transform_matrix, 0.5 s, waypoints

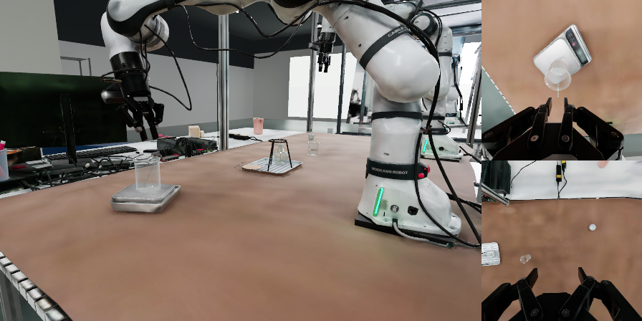R 593 -478 462, 8 2 -100, 1 -100 -2, 87. L 563 827 205, -37 1 -93, -7 -100 2, 30. Camera -121 1322 310, 58 -78 -21, -80 -60 0
right matrix: 0.997 0.013 0.082 0.593 0.011 -1.000 0.023 -0.478 0.083 -0.022 -0.996 0.462; gripper: 0.087
left matrix: 0.925 -0.067 -0.375 0.563 -0.069 -0.998 0.009 0.827 -0.375 0.018 -0.927 0.205; gripper: 0.030

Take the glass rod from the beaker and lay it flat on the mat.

left matrix: 0.923 -0.094 -0.372 0.558 -0.089 -0.996 0.031 0.833 -0.374 0.005 -0.928 0.211
